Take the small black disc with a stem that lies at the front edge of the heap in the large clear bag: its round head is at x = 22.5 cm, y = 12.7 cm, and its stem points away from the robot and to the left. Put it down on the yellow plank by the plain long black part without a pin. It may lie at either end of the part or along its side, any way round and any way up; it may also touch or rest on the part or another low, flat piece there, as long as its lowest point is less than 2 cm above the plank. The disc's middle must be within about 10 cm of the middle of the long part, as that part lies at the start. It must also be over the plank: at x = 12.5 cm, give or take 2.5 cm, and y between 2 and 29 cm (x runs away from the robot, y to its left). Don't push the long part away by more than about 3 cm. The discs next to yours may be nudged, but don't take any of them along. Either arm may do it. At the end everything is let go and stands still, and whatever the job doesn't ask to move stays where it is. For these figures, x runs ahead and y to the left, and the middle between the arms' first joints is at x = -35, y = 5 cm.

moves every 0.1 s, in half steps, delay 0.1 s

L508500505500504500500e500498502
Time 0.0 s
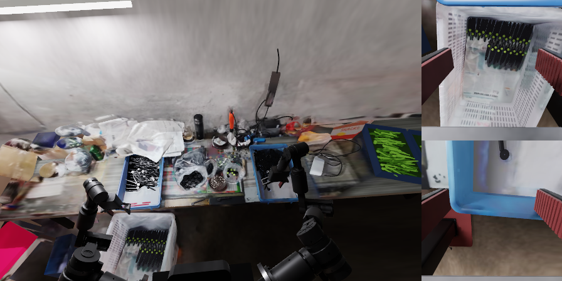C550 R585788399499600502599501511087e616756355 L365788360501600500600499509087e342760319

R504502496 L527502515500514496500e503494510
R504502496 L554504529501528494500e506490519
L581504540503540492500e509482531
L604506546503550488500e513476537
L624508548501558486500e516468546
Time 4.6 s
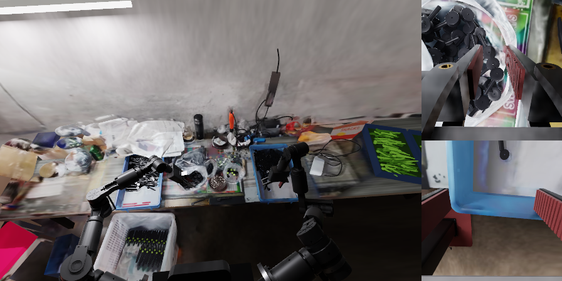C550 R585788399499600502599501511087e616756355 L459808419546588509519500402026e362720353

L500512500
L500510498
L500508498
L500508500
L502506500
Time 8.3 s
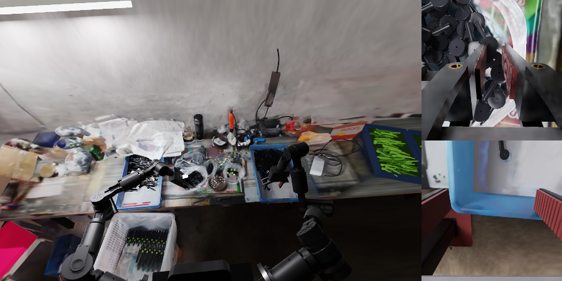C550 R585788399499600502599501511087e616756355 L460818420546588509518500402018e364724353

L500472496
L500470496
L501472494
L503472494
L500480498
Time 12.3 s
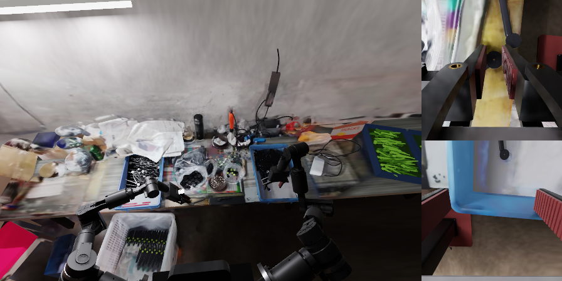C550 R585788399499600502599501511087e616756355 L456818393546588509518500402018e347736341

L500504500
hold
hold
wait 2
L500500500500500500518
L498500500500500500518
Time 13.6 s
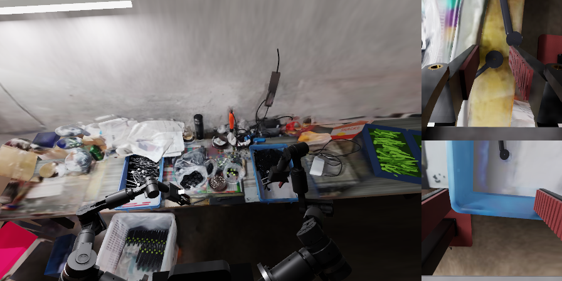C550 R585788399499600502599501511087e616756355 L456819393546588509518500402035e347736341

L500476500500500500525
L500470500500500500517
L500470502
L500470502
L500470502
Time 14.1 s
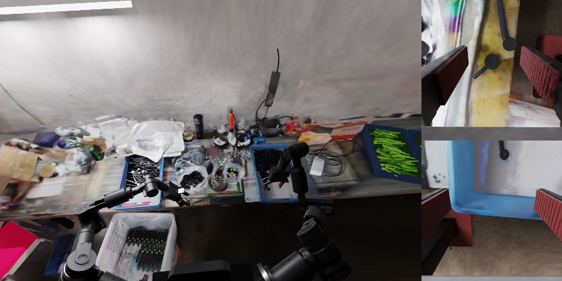C550 R585788399499600502599501511087e616756355 L456813393546588509518500402060e346735341

L500474502
L500486500
L500496500
hold
hold
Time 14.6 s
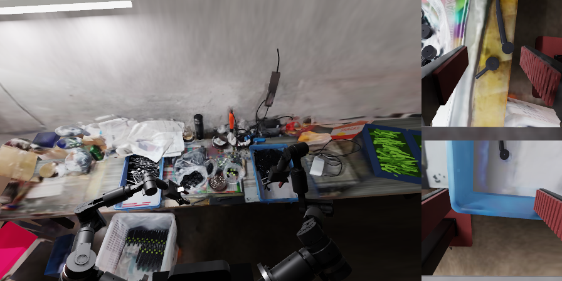C550 R585788399499600502599501511087e616756355 L456809393546588509518500402060e346733342

hold
hold
hold
hold
hold
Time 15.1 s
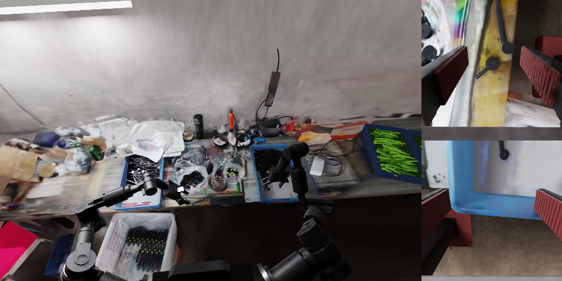C550 R585788399499600502599501511087e616756355 L456809393546588509518500402060e346733342

hold
hold
hold
hold
hold
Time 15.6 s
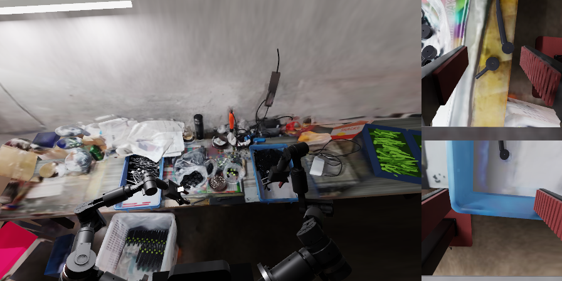C550 R585788399499600502599501511087e616756355 L456809393546588509518500402060e346733342

done
